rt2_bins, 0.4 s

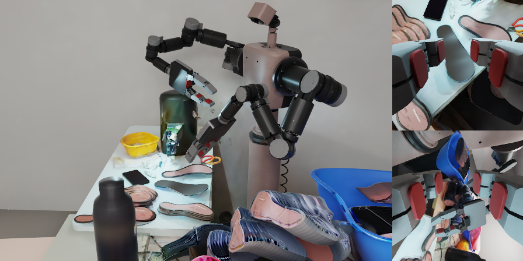R 252 -77 382, -49 80 -35, 5 42 90, 60. L 404 97 179, 26 -55 -79, -91 -42 0, 51. Camera 945 1617 889, -32 -88 -34, -94 34 0

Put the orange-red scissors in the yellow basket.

0 185 120 170 180 108 90 111 128 128 128 128 128 128 133
